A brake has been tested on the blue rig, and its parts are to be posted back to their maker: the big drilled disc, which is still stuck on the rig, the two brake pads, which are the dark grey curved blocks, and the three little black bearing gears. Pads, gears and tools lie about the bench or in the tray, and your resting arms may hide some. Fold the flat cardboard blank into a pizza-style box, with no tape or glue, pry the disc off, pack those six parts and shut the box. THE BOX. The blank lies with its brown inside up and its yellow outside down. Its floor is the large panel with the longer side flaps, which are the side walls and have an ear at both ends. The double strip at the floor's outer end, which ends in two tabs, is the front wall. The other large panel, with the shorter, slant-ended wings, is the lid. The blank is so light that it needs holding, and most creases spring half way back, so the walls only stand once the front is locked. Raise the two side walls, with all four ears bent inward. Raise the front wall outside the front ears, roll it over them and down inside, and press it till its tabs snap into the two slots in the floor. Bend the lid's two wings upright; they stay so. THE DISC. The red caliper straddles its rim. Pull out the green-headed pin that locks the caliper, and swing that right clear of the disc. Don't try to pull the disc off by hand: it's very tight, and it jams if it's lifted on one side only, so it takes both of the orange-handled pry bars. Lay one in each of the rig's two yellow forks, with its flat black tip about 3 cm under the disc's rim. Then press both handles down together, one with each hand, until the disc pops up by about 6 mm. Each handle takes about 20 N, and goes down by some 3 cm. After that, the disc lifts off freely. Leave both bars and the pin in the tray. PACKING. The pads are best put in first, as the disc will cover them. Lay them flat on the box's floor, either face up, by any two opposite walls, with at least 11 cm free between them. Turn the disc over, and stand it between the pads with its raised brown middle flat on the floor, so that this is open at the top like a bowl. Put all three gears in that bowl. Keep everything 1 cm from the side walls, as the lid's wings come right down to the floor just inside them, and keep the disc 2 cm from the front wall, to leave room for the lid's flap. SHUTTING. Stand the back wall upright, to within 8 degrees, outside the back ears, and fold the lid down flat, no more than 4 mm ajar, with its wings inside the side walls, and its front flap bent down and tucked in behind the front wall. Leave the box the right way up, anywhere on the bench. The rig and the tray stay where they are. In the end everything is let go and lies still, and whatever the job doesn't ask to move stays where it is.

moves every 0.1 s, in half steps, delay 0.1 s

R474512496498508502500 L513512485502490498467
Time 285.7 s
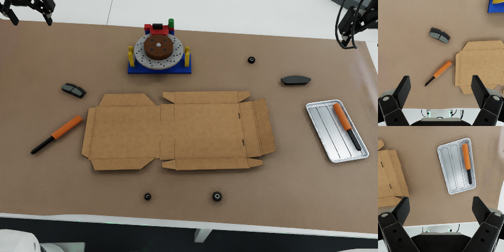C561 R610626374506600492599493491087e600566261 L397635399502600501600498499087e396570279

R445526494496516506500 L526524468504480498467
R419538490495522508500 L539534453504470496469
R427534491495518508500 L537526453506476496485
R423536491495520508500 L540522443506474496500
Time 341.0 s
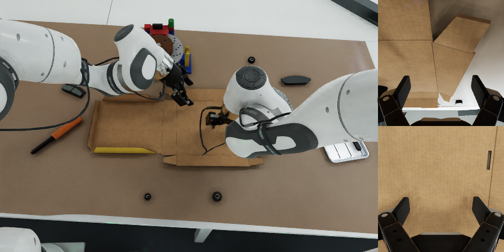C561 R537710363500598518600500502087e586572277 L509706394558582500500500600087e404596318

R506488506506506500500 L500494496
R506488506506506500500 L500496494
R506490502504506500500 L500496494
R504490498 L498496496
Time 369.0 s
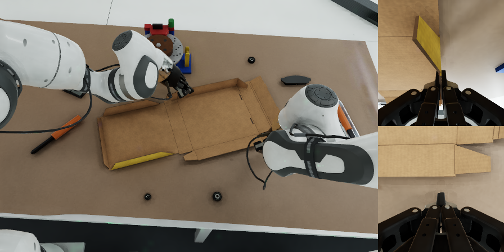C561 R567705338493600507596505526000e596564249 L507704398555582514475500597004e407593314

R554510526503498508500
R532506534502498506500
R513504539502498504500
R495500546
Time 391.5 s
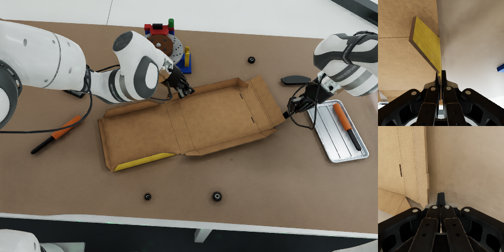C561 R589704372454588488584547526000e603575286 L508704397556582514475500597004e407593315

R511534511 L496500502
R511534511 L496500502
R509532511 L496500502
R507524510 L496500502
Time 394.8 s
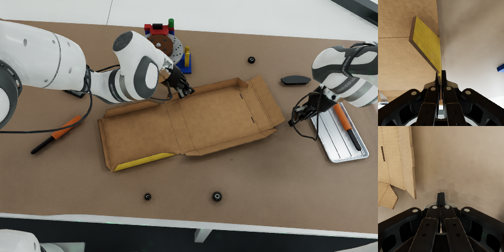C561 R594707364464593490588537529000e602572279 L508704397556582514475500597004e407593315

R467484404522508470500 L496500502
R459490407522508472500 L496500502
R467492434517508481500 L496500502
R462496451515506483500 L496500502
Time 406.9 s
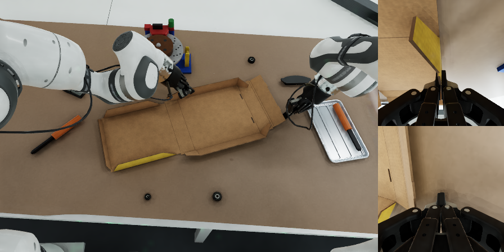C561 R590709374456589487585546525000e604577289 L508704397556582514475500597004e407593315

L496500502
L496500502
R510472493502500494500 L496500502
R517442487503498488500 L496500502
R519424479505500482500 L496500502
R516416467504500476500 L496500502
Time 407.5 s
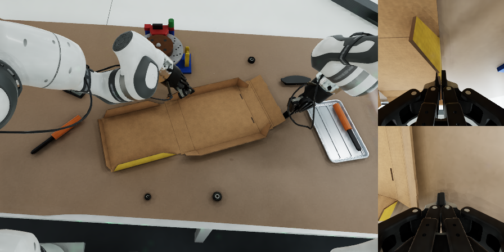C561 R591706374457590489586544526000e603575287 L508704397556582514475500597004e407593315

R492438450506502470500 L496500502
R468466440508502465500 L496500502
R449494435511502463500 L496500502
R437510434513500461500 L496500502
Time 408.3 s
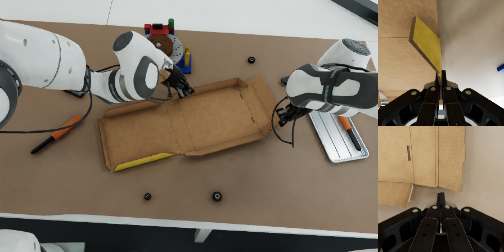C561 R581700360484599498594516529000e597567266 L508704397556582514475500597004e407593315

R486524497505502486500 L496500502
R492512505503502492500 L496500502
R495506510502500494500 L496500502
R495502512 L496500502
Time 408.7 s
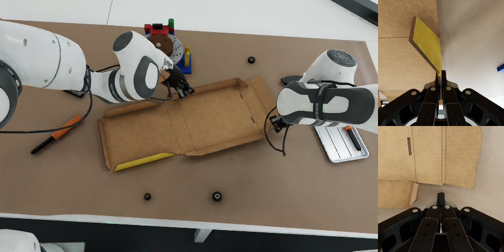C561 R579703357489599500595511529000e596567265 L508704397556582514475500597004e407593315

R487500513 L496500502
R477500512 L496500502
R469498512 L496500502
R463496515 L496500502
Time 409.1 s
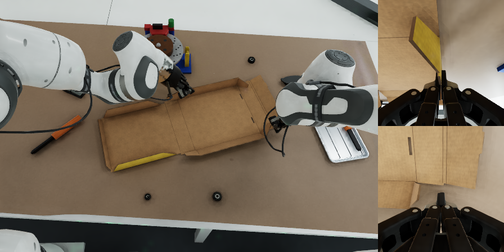C561 R578703357490599500595510529000e596567265 L508704397556582514475500597004e407593315

R465494517502502496500 L496500502
R465490519 L496500502
R465490519502502494500 L496500502
R465488519502500494500 L496500502
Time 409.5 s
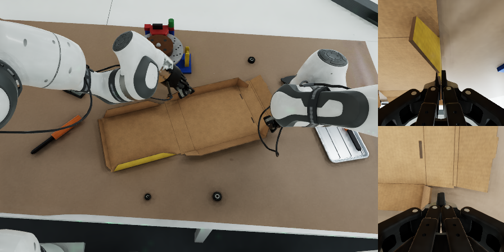C561 R574703358491600501595509529000e595567265 L508704397556582514475500597004e407593315

R463490517502500494500 L496500502
R463490515 L496500502
R463492513 L496500502
R463494511500500494500 L496500502
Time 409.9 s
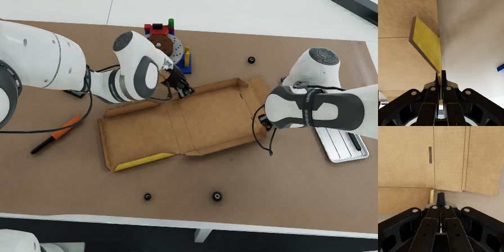C561 R570702358492600502595507529000e595567265 L508704397556582514475500597004e407593315

R463496509 L496500502
R460496507 L496500502
R469498508 L496500502
R479500510 L496500502
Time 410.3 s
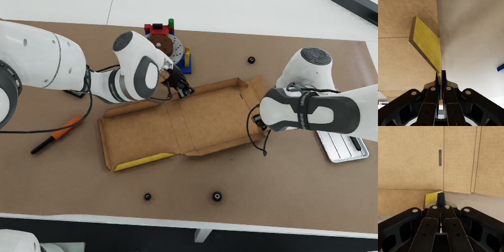C561 R566701358493600502595506529000e594567264 L508704397556582514475500597004e407593315

R485500511 L496500502
R489500511 L496500502
R513488519494502506500 L496500502
R538476529491500513500 L496500502
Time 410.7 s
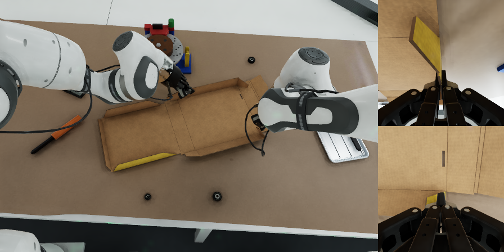C561 R566701358493600503595506529000e594567264 L508704397556582514475500597004e407593315

R544474529489500515500 L496500502
R561472536487498521500 L496500502
R567470537486498525500 L496500502
R559476534488498525500 L496500502
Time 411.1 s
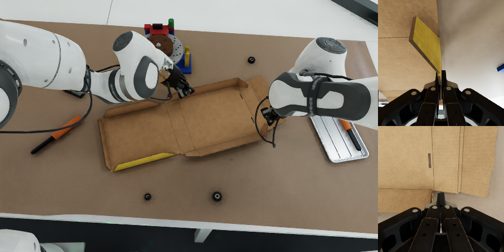C561 R573697361488599499595512527000e596567265 L508704397556582514475500597004e407593315

R563486542486496531500 L496500502
R564500548486496535500 L496500502
R560508550487496537500 L496500502
R564518558487496537500 L496500502
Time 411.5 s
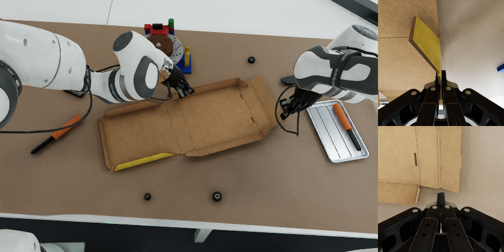C561 R584693365475597494593526526000e599567268 L508704397556582514475500597004e407593315

R564524560487496539500 L496500502
R544522551490496531500 L496500502
R521536543494496525500 L496500502
R500548532497496518500 L496500502
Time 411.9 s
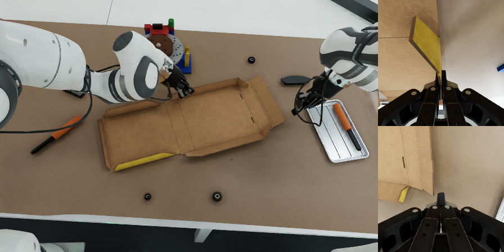C561 R594695370461591488588540524000e602571278 L508704397556582514475500597004e407593315

R488540523499496514500 L496500502
R483538517499496510500 L496500502
R483534517501498508500 L496500502
R483534517503498508500 L496500502
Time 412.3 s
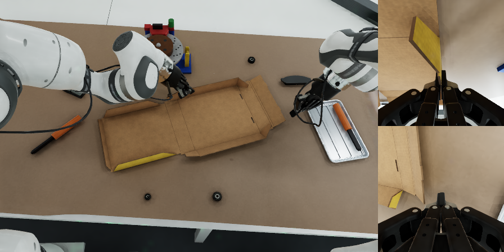C561 R594701371458590486586544524000e604574284 L508704397556582514475500597004e407593315

R483530519505498508500 L496500502
R485530519504498506500 L496500502
R485530519504498506500 L496500502
R485530517504498506500 L496500502
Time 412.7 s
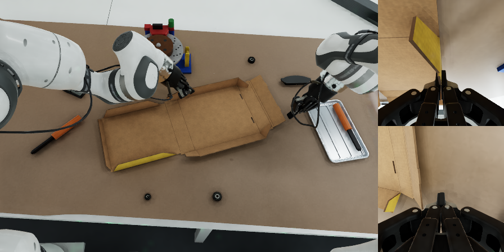C561 R592704371457589485586545524000e604575286 L508704397556582514475500597004e407593315

R485530517504498506500 L496500502
R485532517504498506500 L496500502
R487526517504498506500 L496500502
R489522517504498504500 L496500502
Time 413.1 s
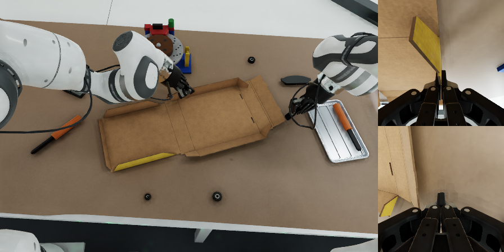C561 R592707371457589485586545524000e604576288 L508704397556582514475500597004e407593315

R491516517504498504500 L496500502
R491512517504500504500 L496500502
R491510517504500506500 L496500502
R491510515504500506500 L496500502
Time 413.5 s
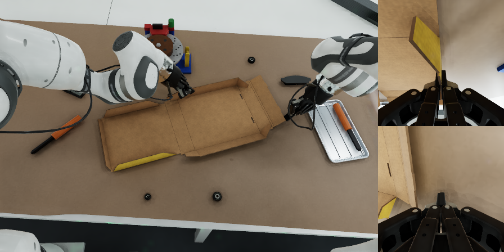C561 R591708372457589486586546524000e604576288 L508704397556582514475500597004e407593315

R493510513 L496500502
R497510510 L496500502
R499506508 L496500502
R498502506 L496500502
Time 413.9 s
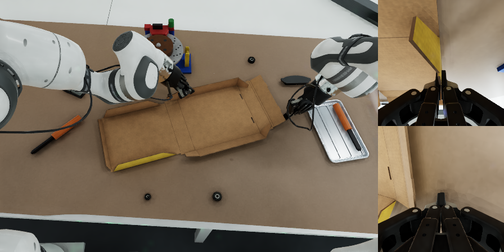C561 R590709373455588487585547525000e604577289 L508704397556582514475500597004e407593315

L496500502
L496500502
R500496498 L496500502
R500498496 L496500502
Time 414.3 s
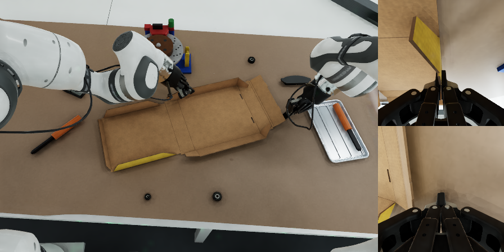C561 R590709374455588487585547525000e604577290 L508704397556582514475500597004e407593315

R500498496 L496500502
R500498496 L496500502
R500498496 L496500502
R500498496 L496500502
R500498496 L496500502
R500498496 L496500502
R500498496 L496500502
R500498496 L496500502
R500498496 L496500502
R500498496 L496500502
R500498496 L496500502
R500498496 L496500502
R487496493 L496500502
R475496488 L496500502
R463496485 L496500502
R457496481 L496500502
R457494481 L496500502
R500500500500500500500 L496500502
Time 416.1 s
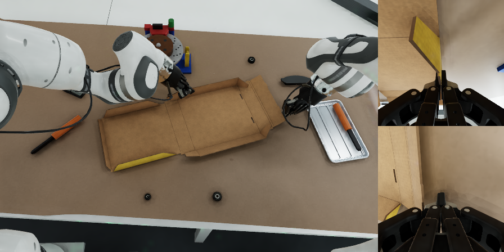C561 R586709373454588486584548526000e603577290 L508704397556582514475500597004e407593315

R500500500 L496500502
R510500505 L496500502
R512500505 L496500502
R510494503 L496500502
R508490501502504496500 L496500502
R508486501502504496500 L496500502
R506484500502504494500 L496500502
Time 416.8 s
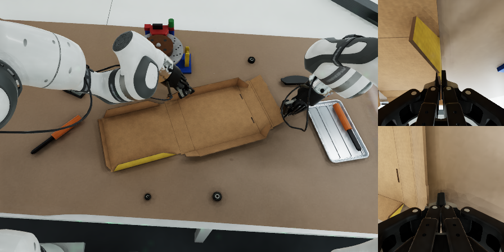C561 R585709372454587486583549526000e603577290 L508704397556582514475500597004e407593315

R496484496502504494500 L496500502
R485488491502504494500 L496500502
R475492488500504494500 L496500502
R467494484500506496500 L496500502
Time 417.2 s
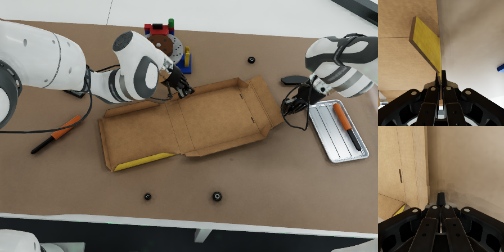C561 R584708372454588486584548527000e602576288 L508704397556582514475500597004e407593315

R463492485500506496500 L496500502
R461490485500506496500 L496500502
R459488483498504496500 L496500502
R459488483 L496500502
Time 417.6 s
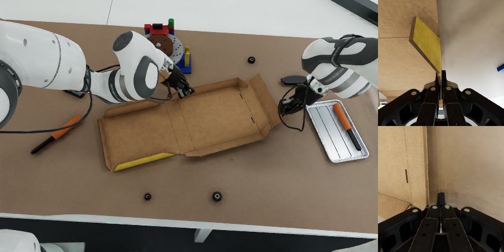C561 R581707371454588487584547527000e601575287 L508704397556582514475500597004e407593315

R459488485 L496500502
R461486485500506498500 L496500502
R459484485500506498500 L496500502
R453484483 L496500502
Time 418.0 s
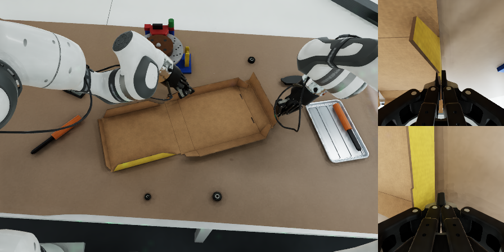C561 R578705370455588487584547527000e600574285 L508704397556582514475500597004e407593315

R449484482 L496500502
R449486482 L496500502
R488490475501504490500 L496500502
R530492470503504482500 L496500502
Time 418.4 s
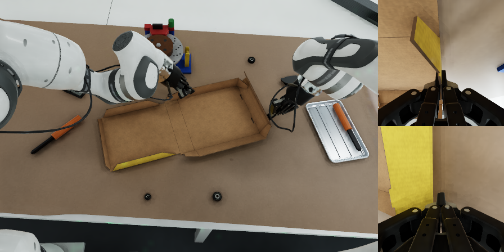C561 R573703369455588487584547527000e599573283 L508704397556582514475500597004e407593315

R561494462506508475500 L496500502
R583492456508510471500 L496500502
R571490449512522471500 L496500502
R552488442516534473500 L496500502
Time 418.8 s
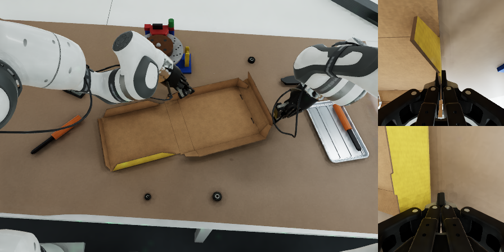C561 R579704365462592491588539526000e599571277 L508704397556582514475500597004e407593315

R530486438518542475500 L496500502
R513486435520546475500 L496500502
R499484436522548476500 L496500502
R494484438525548478500 L496500502
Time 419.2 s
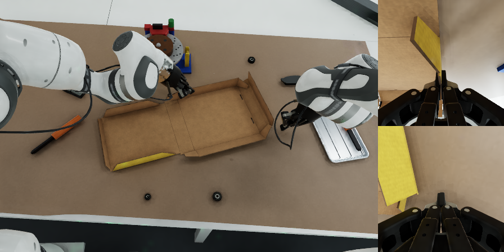C561 R584704359472596505596528510000e598567266 L508704397556582514475500597004e407593315

R494484440525548482500 L496500502
R494484444523546484500 L496500502
R495482460512568497500 L496500502
R496482476501590510500 L496500502
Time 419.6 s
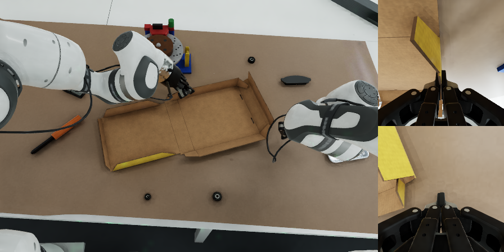C561 R584704351484597520597519488000e596565254 L508704397556582514475500597004e407593315

R499482492493608521500 L496500502
R504482504490616525500 L496500502
R505484508488618527500 L496500502
R502486506486618529500 L496500502
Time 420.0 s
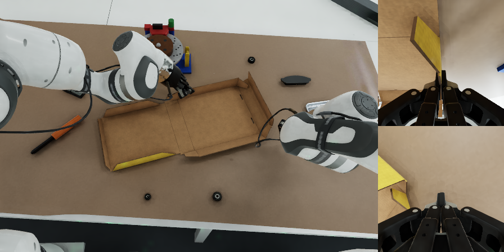C561 R583704348487596524576525440000e594565249 L508704397556582514475500597004e407593315

R498486506486618529500 L496500502
R496484506486620531500 L496500502
R494484506486620531500 L496500502
R495482508486620531500 L496500502
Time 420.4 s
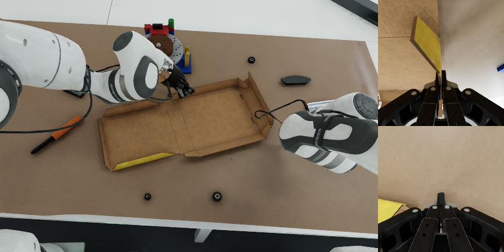C561 R584704348487596524523526406000e592565249 L508704397556582514475500597004e407593315

R495480508486618531500 L496500502
R495480508486618531500 L496500502
R491486511492584523540 L496500502
R487494513495548514540 L496500502
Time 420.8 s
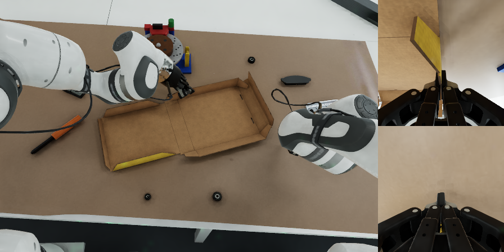C561 R584704348487596524463518409000e590565249 L508704397556582514475500597004e407593315

R487498515498522506540 L496500502
R487502517500512504540 L496500502
R487506519500508502540 L496500502
R487508521502506502540 L496500502
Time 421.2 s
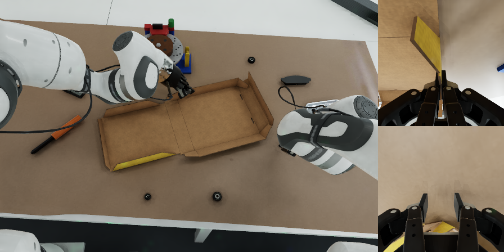C561 R584705348487596524450515414053e589565249 L508704397556582514475500597004e407593315

R476512528502504502534 L496500502
R466514532500504502521 L496500502
R466512530500504502508 L496500502
R462512533 L496500502
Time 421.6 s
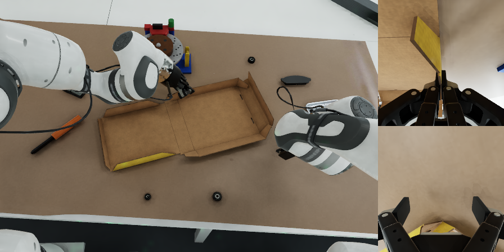C561 R582706349487596524450515415087e589565251 L508704397556582514475500597004e407593315

R466512534 L496500502
R468510534 L496500502
R472508532 L496500502
R474508530 L496500502
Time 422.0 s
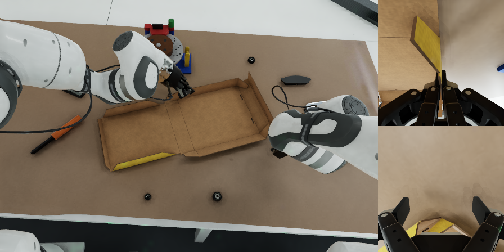C561 R579707350487596524449515415087e589565254 L508704397556582514475500597004e407593315

R476508530 L496500502
R474508530 L496500502
R474510532 L496500502
R478508530 L496500502
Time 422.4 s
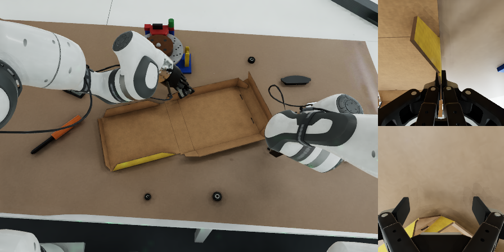C561 R577708351487596524449515415087e590566256 L508704397556582514475500597004e407593315

R482506527 L496500502
R486504523 L496500502
R488502523 L496500502
R489502521 L496500502
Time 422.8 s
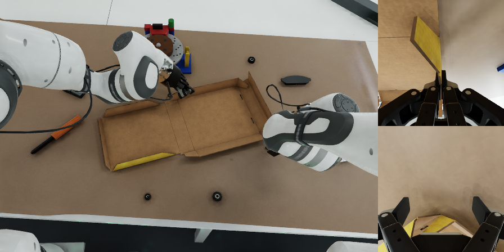C561 R575708352487596524449514415087e590566258 L508704397556582514475500597004e407593315

R489500521 L496500502
R489502519 L496500502
R493502513 L496500502
R497504508 L496500502
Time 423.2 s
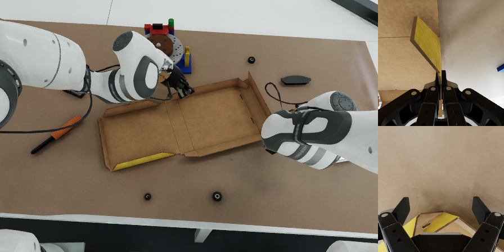C561 R574708354487596525448515416087e590566259 L508704397556582514475500597004e407593315

L496500502
L496500502
L496500502
R500496496 L496500502
